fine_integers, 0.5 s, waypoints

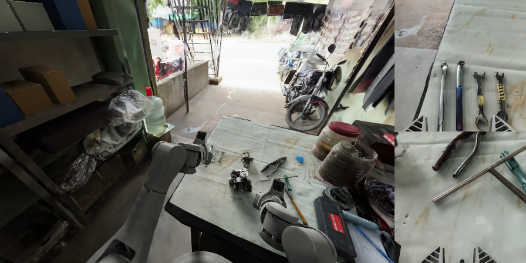R 405 -288 26, 61 -35 -71, -50 -86 -1, 27. L 589 -23 112, 70 -22 -68, -30 -95 0, 59. Base. Camera 53 26 649, 81 -1 -59, -1 -100 0
40548,-28804,2621,26471,-7201,10906,2728,58876,-2350,11153,27368,-4203,12001,5884,0,0,0

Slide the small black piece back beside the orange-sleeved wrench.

40368,-28912,2022,26404,-7258,10938,2730,58878,-2351,11155,27365,-4203,12004,5972,-2,0,-1
